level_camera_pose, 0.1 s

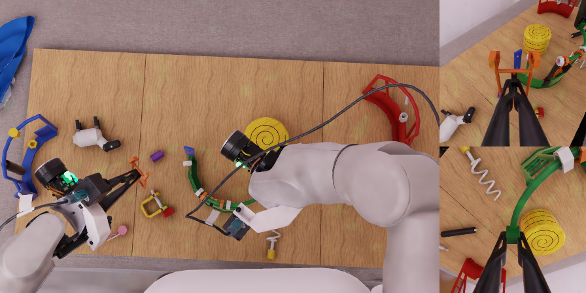R 73 924 102, 0 100 -2, -77 2 64, 11. L -126 890 114, 70 42 57, 63 1 -78, 4. Camera 1058, 0 98 18, 100 0 0
R518731275500600498423502564011 L468723278570542557563501422004

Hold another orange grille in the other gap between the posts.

R518731275500600498423502564000 L473728280577531556559501419000
